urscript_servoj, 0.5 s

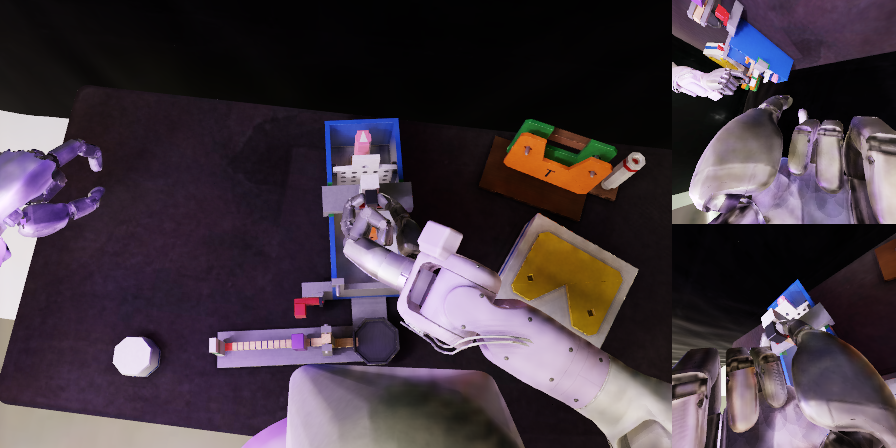R joints 54 -39 21 111 128 -4 26, 478 19 199, 98 14 -17, 14 -99 -1, 16, tips -54 -83 193, -48 -103 193, -28 -77 100, -9 -79 93, 10 -87 83. L joints 142 -102 -51 99 -85 7 17, 445 394 285, 34 -51 -79, 94 22 26, 22, tips -48 80 195, -46 109 195, -23 75 103, -3 77 97, 16 85 87. Camera 180 48 1045, 29 2 -96, 8 -100 0
servoj([0.9395, -0.6892, 0.3731, 1.9440, 2.2427, -0.0643, 0.4544]) # right
rq_move(213) # right
set_thumb([-0.054, -0.083, 0.193]) # right
set_index([-0.048, -0.103, 0.193]) # right
set_middle([-0.028, -0.077, 0.100]) # right
set_ring([-0.009, -0.079, 0.093]) # right
set_little([0.010, -0.087, 0.083]) # right
servoj([2.4805, -1.7789, -0.8983, 1.7317, -1.4881, 0.1293, 0.2922]) # left
rq_move(196) # left
set_thumb([-0.048, 0.080, 0.195]) # left
set_index([-0.046, 0.109, 0.195]) # left
set_middle([-0.023, 0.075, 0.103]) # left
set_ring([-0.003, 0.077, 0.097]) # left
set_little([0.016, 0.085, 0.087]) # left

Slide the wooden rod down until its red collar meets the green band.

servoj([0.9304, -0.6876, 0.3614, 1.9281, 2.2284, -0.0640, 0.4330]) # right
rq_move(231) # right
rq_move(190) # left
set_index([-0.046, 0.108, 0.194]) # left
